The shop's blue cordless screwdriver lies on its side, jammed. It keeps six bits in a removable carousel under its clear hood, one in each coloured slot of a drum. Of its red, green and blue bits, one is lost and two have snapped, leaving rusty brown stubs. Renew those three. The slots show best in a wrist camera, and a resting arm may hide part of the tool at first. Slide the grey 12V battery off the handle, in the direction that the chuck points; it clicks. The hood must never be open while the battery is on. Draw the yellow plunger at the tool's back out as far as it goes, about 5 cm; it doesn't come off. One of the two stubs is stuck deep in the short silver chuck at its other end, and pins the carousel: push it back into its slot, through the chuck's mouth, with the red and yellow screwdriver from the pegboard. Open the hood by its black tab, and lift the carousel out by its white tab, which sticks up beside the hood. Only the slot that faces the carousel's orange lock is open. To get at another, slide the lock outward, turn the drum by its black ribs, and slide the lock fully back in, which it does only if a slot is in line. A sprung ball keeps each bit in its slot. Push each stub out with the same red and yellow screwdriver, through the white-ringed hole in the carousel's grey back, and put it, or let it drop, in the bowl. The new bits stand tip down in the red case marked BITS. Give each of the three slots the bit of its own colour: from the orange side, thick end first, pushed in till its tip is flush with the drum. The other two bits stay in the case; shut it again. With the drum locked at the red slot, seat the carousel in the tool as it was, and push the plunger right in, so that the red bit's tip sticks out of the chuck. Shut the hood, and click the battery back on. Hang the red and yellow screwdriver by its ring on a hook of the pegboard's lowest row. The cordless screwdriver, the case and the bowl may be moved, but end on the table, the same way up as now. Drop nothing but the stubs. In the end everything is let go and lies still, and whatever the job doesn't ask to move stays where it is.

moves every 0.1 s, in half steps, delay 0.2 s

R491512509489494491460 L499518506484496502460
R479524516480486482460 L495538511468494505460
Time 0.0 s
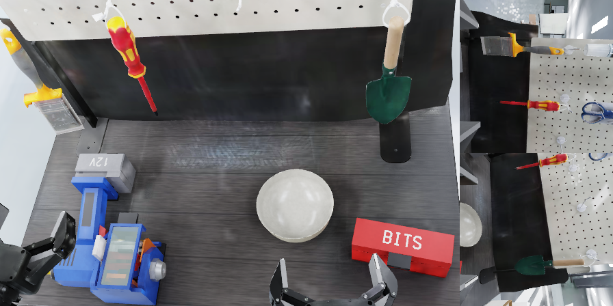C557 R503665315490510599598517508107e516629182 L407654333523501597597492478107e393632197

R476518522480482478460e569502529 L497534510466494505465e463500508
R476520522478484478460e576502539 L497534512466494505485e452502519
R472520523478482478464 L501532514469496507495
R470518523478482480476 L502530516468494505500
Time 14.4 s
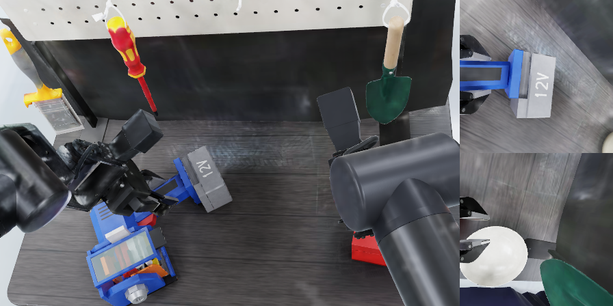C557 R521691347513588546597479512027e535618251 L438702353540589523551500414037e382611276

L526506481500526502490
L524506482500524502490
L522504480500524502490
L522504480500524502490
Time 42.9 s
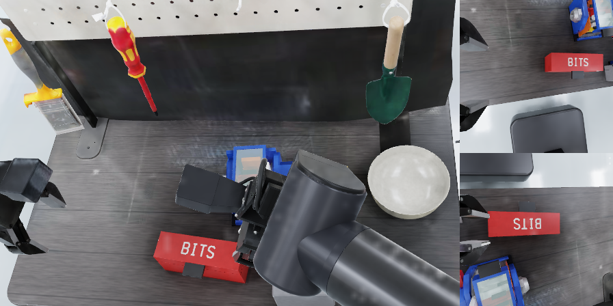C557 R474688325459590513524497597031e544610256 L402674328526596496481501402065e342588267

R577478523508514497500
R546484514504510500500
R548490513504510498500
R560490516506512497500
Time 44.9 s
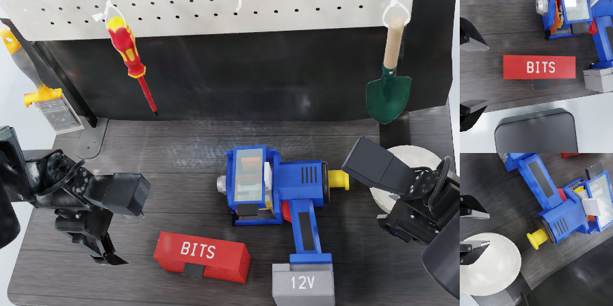C557 R529694338475588540555479581031e560607242 L431687327525597494481499402065e362599276

R507496505 L532516497
R507496505 L524514498
R504496504 L520510498
R504496504 L516510498
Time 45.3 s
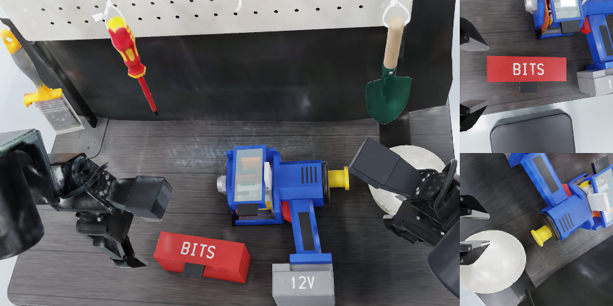C557 R530694338475588540556479580031e560607242 L436690327525597494481499402065e367601278

R505496506 L514508499
R505496506 L514508499
R504496504 L514508499e516514496
R504496504 L512508499
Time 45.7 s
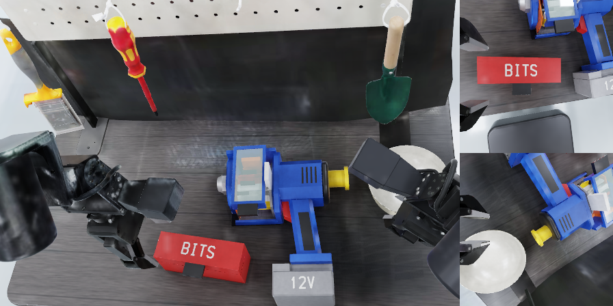C557 R530694338475588540556479580031e560607242 L439691327525597494482499402065e370603278

R505496506 L508504497
R505496506
R504496504
R504496504
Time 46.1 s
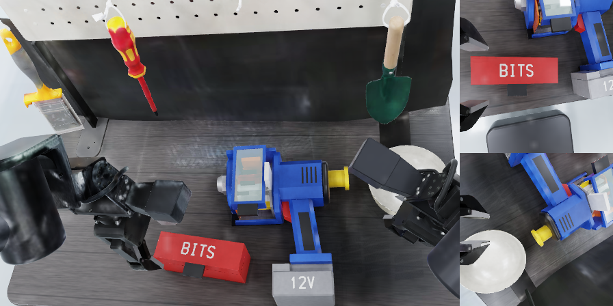C557 R530694338475588540556479580031e558607243 L441692327525597494482499402065e372605278

R505496506
R504496504
R504496504
R504496504
R505496506
R505496506
R504496504
R504496504
R504496504
R495524515 L511520505
R489550527 L521540510502502498500
R484544518 L517534504
R491532513 L506532497
R494530517 L508534499
R493520511500500500469 L508538495
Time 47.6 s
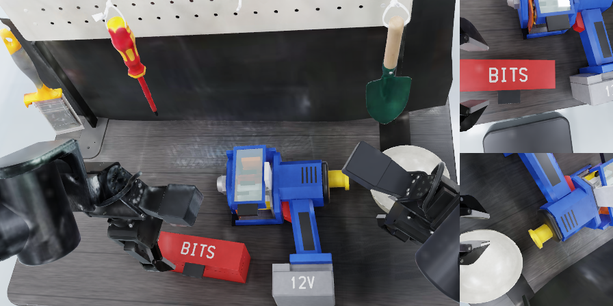C557 R528702342475588541556479580031e553610246 L444698329526596495481500402065e377607278

R496506504500500500469 L508538495
R502500502500500500482 L504524498500500500460
L502510498500500500460
L498502500500500500460
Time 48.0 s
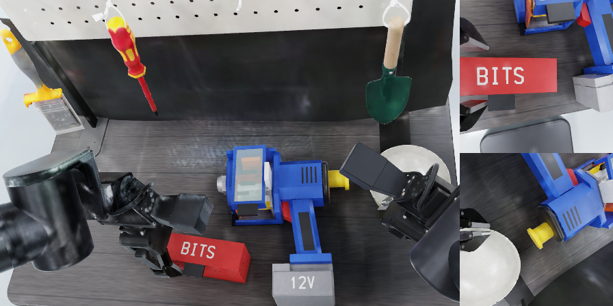C557 R527704343475588541556479580004e550611248 L446705328526596495481500402053e380609277

L500500500500500500460
L500500500500500500460
L500500500500500500460
hold
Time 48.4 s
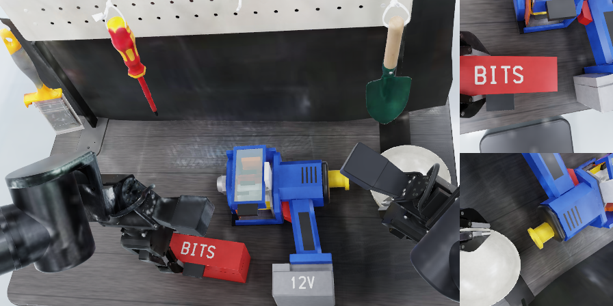C557 R527704343475588541556479580004e551611248 L446705328526596495481500402044e381609277

hold
R498480500
R500464500
R502464504
R502458504 L500474500
R500448502 L500446500
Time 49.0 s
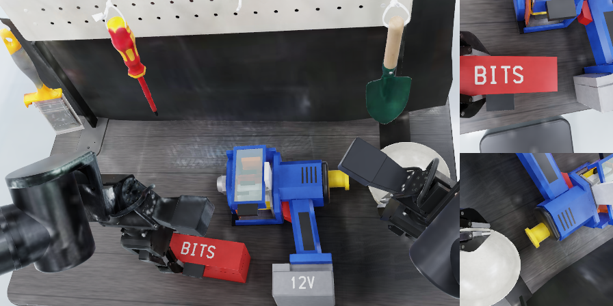C557 R527700343475588540556479580004e553609247 L446705328526596495481500402044e380609277

R502462504 L505452508
R502486504 L507474511
L503492508
L503494506
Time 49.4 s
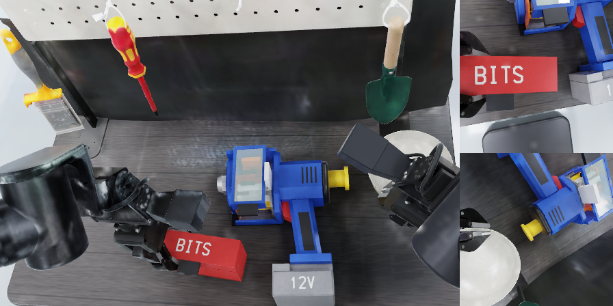C557 R527693343475588541556479580004e556607246 L445699327525597494481499402044e377607278

L505492506
L505492506
L505492506
L505492506
L505492506
L505492506
L505494506
L504496504
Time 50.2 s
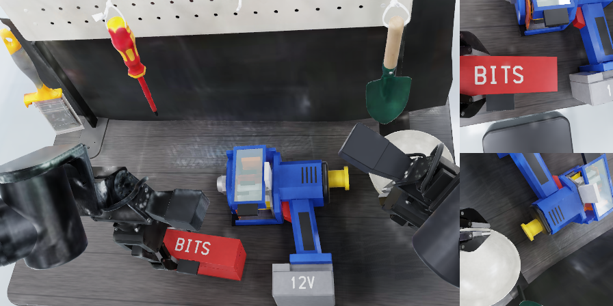C557 R527693343475588541556479580004e556607246 L445699327525597495481500402044e377607278

hold
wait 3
R488484477500496500497 L473496509500496500490
R476468456 L445496515500492500490
R469460449500494500497 L426498521500490502490
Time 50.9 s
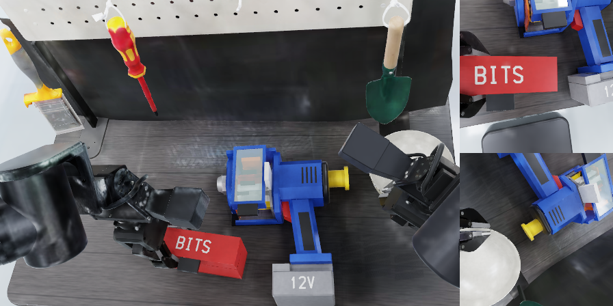C557 R526692341475588540555479581004e558607245 L444698328526596495481500402044e375607277

R463462447500490500497 L429500517500490500490
R465462449502490500497 L435500514500490500490
R465464449500492500497 L431502515500490500490
R455470454500490500497 L431502515500492500490
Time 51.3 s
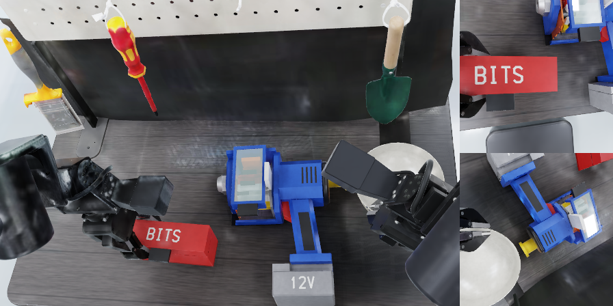C557 R520684330473588539551479583004e564604239 L430697332526597497489500401044e368605276

R444474459502488500497 L427504517500490502490
R442478460500486500497 L429504517500490500490
R437488468500484500497 L431502515500490500490
R432496479500482500497 L427502515500488502490
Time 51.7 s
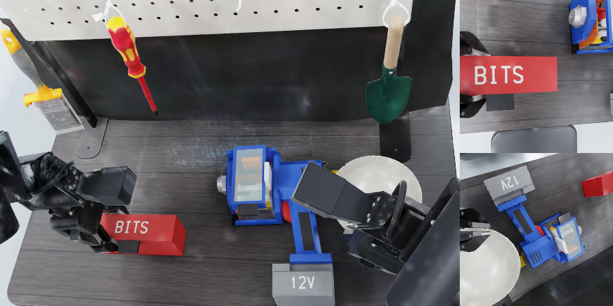C557 R510678321470588536545479587004e566603236 L417697336527596499494500400044e362603274

R424498481500482502497 L427502517500490500490
R424498483500482502497 L429504517500490500490
R424500483500482500497 L427504515500488502490
R424500485500482500497 L427504515498490502490
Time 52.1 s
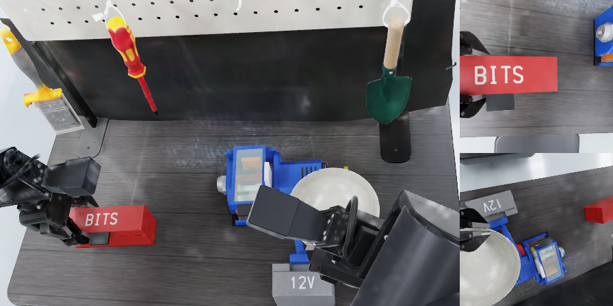C557 R496678317466588532534479592004e563605239 L403697340527596501502500400044e358601272

R422500486500480500497 L427504515498490500490
R424500485502482500497 L427504517500488500490e493504489
R426502485500482500497e466518521 L427504517500488502490e495506490
R426502485500482500497 L449518509500492500490
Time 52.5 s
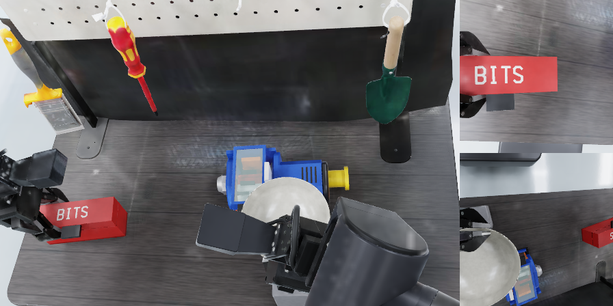C557 R481678314462588528522479595004e557608244 L389698343526596502508500400044e356601271

R424504487500482502497 L470528503
R426504485500482500497 L484534500
R429512489500482500497 L490524499
R429520491500482500497 L492516497
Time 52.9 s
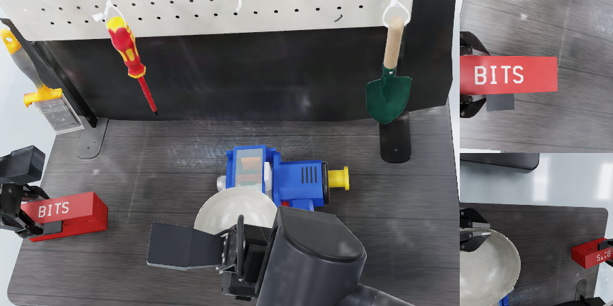C557 R466679311459588523510479597004e550611249 L382702345527596503511500401044e357602271

R433526493500482500497 L498512496
R435532494500484500497 L498512496
R440542500502486498497 L496512496
R442546500500484498497 L496512496
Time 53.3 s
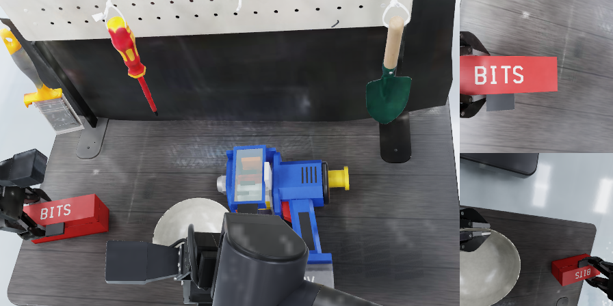C557 R452684310455588518498479598004e541613254 L382704345527596503512500401044e360603272

R444546500500484500497 L495508494
R450544503500488500497 L497506494
R458540502500490498497 L496504496
R466530501502492498497 L496504496
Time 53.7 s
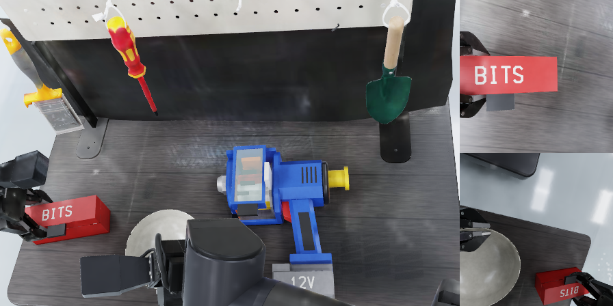C557 R441693310454588513488480597004e531615258 L382704345527596503512500401044e361604272

R478528500502494500497 L496504496
R488526501 L496504496
R494526501 L496504496
R492520499 L496504496
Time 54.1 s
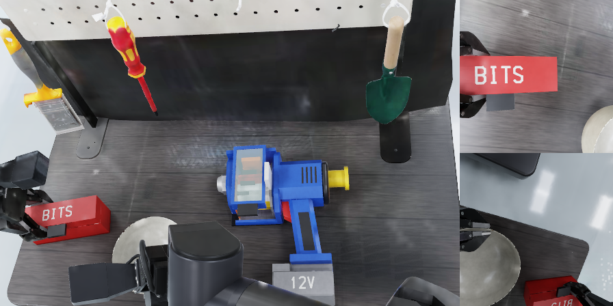C557 R436699310454588512484479596004e524616259 L382704345527596503512500401044e361604272

R492518497500496500497 L496504496
R494512499 L496504496
R498510498 L496504496
R498510498 L496504496
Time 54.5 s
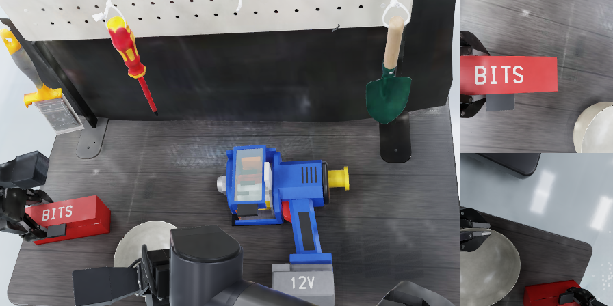C557 R435702310453588511483479596004e522617258 L382704345527596503512500401044e361604272

R498514498 L496504496
R496514498 L496504496
R496508498 L496502496
R496502498 L496502496
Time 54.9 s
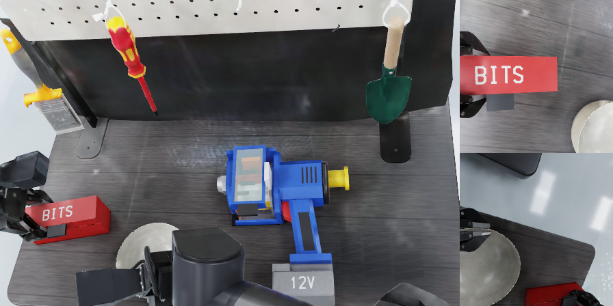C557 R435704310454588511483479596004e521617258 L382704345527596503512500401044e361604272

L496504496
L496504496
L496502496
L496502496
L496504496
L496504496
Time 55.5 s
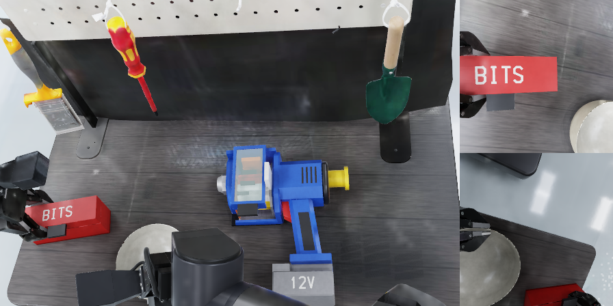C557 R435704310453588511483479596004e521617258 L382704345527596504511501401044e360604272

L496502496
L496502496
L496504496
L496504498
L496502498
L496502496
L496502496
L496504496
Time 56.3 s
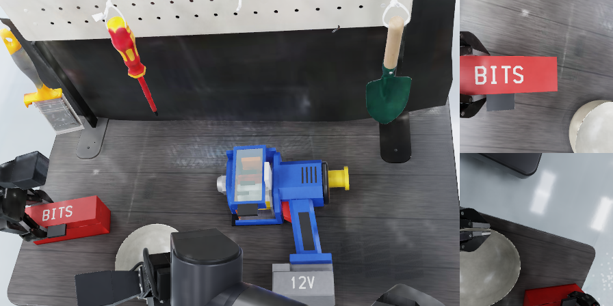C557 R435704310453588511482479596004e521617258 L382704345527596503511500401044e361604272

L496504498
R502500500500500500525 L496502498498498502517
R502500500500500500525 L496502496500498502517
R500500500500500500519 L498502498500500500515
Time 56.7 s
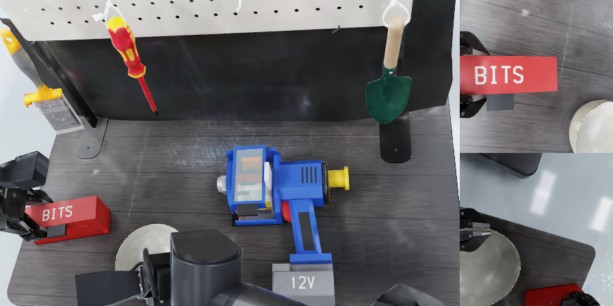C557 R435704310453588511482479596009e521617258 L382705345526596503512500401045e360604272

R500500500500500500505
hold
L506498499
L506498499
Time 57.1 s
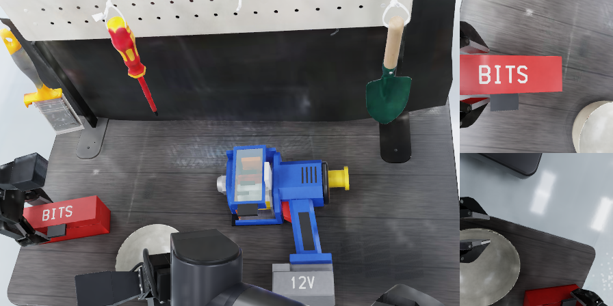C557 R435705310453588511482479596027e521618258 L381705345526597504512500401060e360604272

L504498500
hold
hold
R526458495500504500500 L488456499
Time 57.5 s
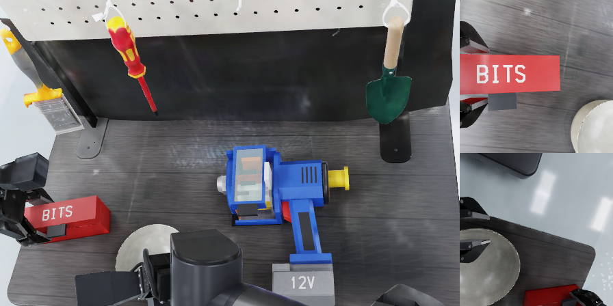C557 R435705310453588511482479596027e523617258 L381705345526596504512500401060e359603271

R549416491500506500500 L478412496
R550432497498516502540 L509416505505494493480
R538464500498526504540 L551444507509490485480
R529484493496524504540 L560466500505492485487
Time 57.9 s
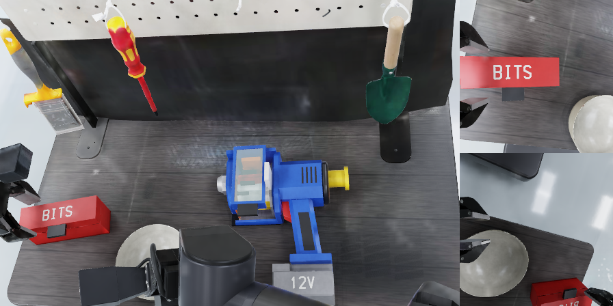C557 R442694309454588513489479597039e530616256 L379693345527596505515501401053e352599268

R526492495496522504540 L556480498505490487500
R526494499498524504537 L568486501506488483500
R528498495496526502523 L574490497506490483500
R516498496498516502509 L546494499505494489500
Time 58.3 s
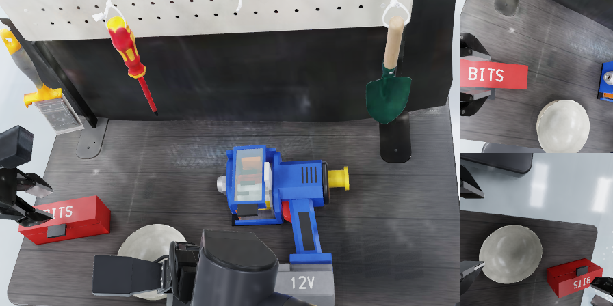C557 R448692309455587520507480598097e535618252 L393688345537592512523503403041e349599266

R514498497498516502500 L550494499503494488500
R524498498496522502500 L562492502505490485500
R528498497496524504500 L580490498506490483500
R518498498498516502500 L548494497505494489500e511522487
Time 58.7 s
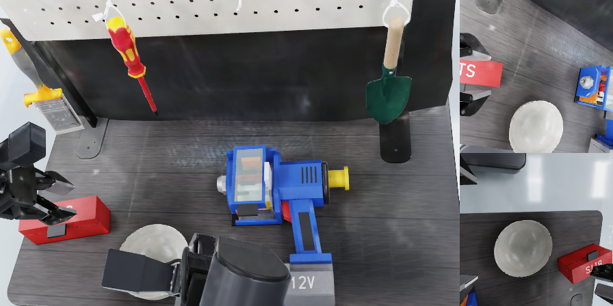C557 R452691309458587525521482596107e536620247 L404686346544588518529505405041e350601264

R516498496498516502500 L548494497503492490500e513524487
R520496498498522504500 L562492500505488485500
R526498495496526504500 L580488498506490481500
R518500496496516502500 L546494497503494488500
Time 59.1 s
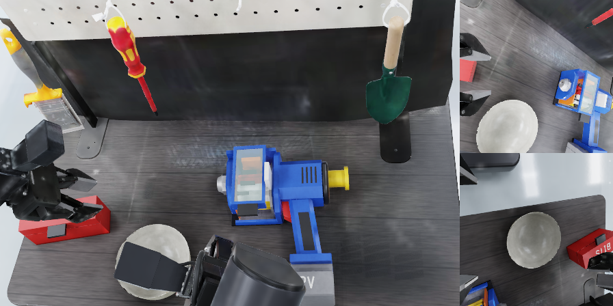C557 R457691309460586531535483592107e537623242 L416685346550583525536506407041e352606263

R516498498498516502500 L546494497503492490500
R520496500498522502500 L562490502507488485500
R524498496496524504500 L580490498506490481500
R514498497498516504500 L548496497503494488500
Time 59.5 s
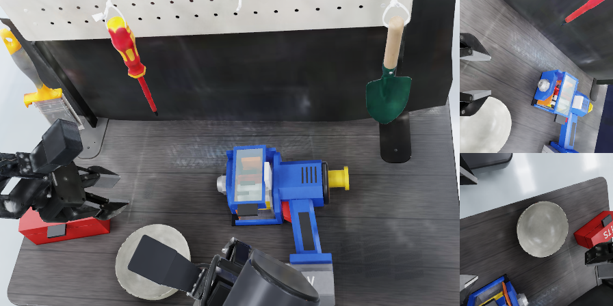C557 R462691309464586535548485586107e537625237 L427683347555577532544507410041e356610261

R516500496498516502500 L548492497503494488500
R520500496496522504500 L561488504507488485500
R524500496496526504500 L580488498506488483500
R514500497498516502500 L550494495503494490500
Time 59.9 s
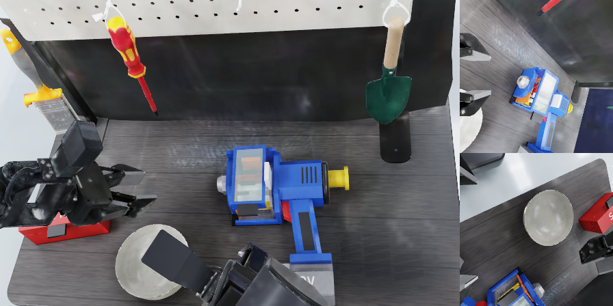C557 R466691308467586539560487579107e535628231 L438681347559570539550506414041e360614260

R512500497498514504500 L548492497503494488500
R522500500496522504500 L561490504506490483500
R528502495496526502500 L576490498506488481500
R514500497498516502500 L544498496501492490500
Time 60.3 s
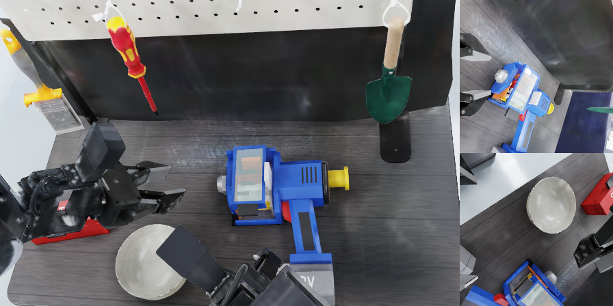C557 R470691308472586542571489570107e532630226 L450679347563562546556505417041e366619258

R514502497498516504500 L546494497503494490500e535524485
R524500500498522504500 L559490504507488485500e546528481
R528502495496526504500 L576492496504488481500
R516502496496516502500 L544498498501494490500
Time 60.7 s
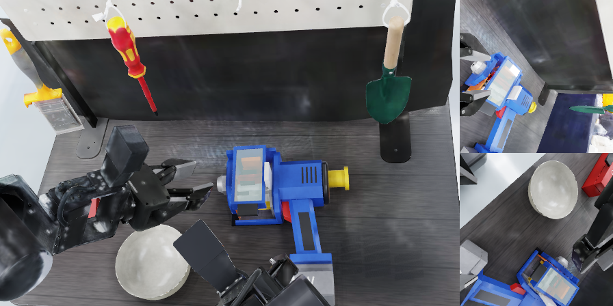C557 R474691308477586545580491559107e528632221 L462677348565555553562503422041e373623256

R520504496496522502500 L514498499
R534504499496534504500
R540506494497538506500e469508467
R544506496496540504500e471504473
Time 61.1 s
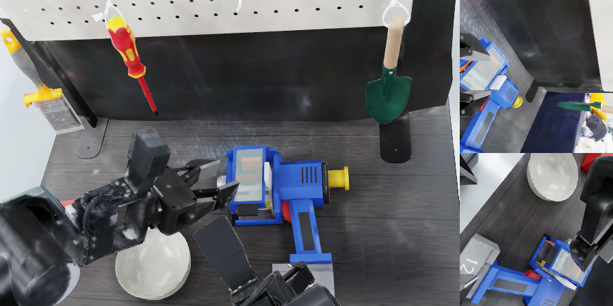C557 R479692308483587547590494543107e522634216 L467677347566552555564500423041e378626254

R542506498496536504500
R530506495497530506500
R526504495496524504500
R514502499498514502500
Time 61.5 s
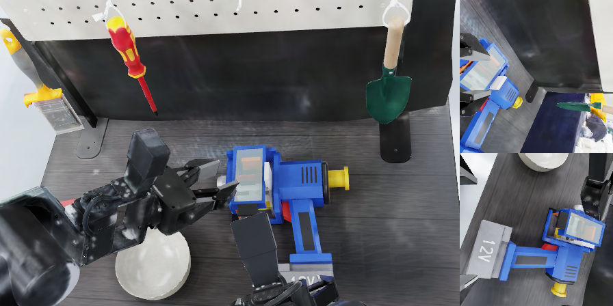C557 R487693307493587548598497519107e516635211 L467677347566552555564500423041e378626254

R512500499498512502500e510500501
R514502499498514502500e514500501
R528504501500514498500
R518502500500514500500
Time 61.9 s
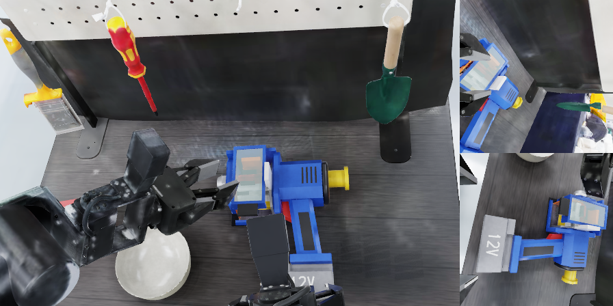C557 R490693307497588547600499508107e513635209 L467677347566552555564500423041e378626254

R514502497498514502500
R512502499498512502500e510500501
R508502499e520500502
R510502501
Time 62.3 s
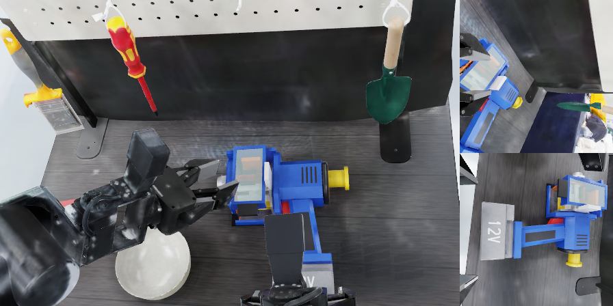C557 R492693307500588547600501499107e512635208 L467677347566552555564500423041e378626254

hold
hold
R499520512500500500495 L516522515
R498542522500500500495 L529546529
R500544520500498500494 L533546525
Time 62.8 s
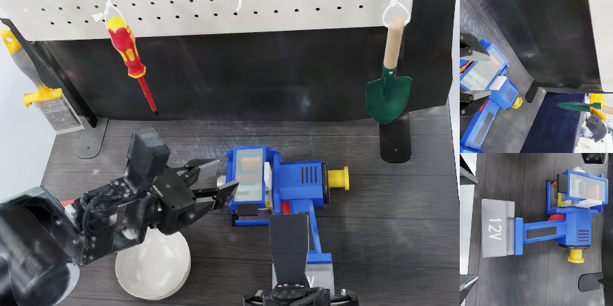C557 R493695308501588547600500498106e514635210 L468679349565551556565501424041e380626255

R500542520500498500494e535496531 L524542520
R500546524500500500495e538494536 L520542518
R508530515498500498494 L506542501
R500508504498498498494 L493534491
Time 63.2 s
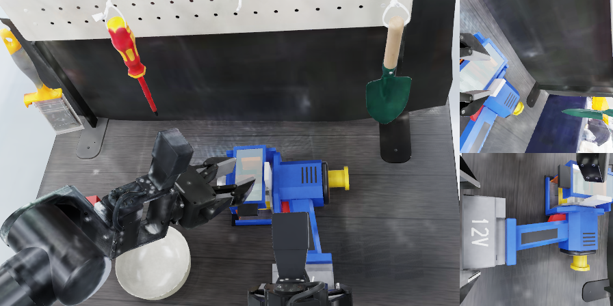C557 R493705313501588547600500498099e518635214 L473688354566551556565500424041e389626259

R500500502500498500494 L491528489
R500500500500500500494e512498503 L493526489e494496505
R502500500500500500494 L493526487494500505500e494496505
R502500500500500498494 L491526487494500505500
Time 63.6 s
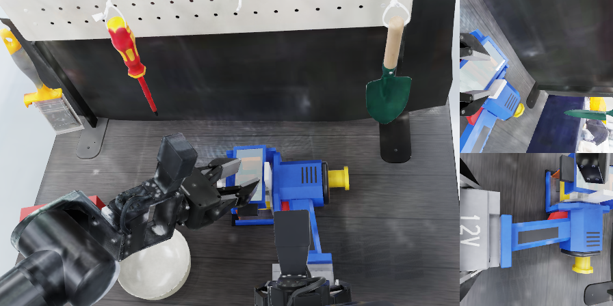C557 R493706313501588547600501498091e520634216 L473689354567548557565500424041e391626260

R500500500500500500494 L491526487494500505500
R500502500500500500494 L491526487494500505500
R486500499500500500495 L491526487494500505500
R470498501500500500495 L491526487494500505500
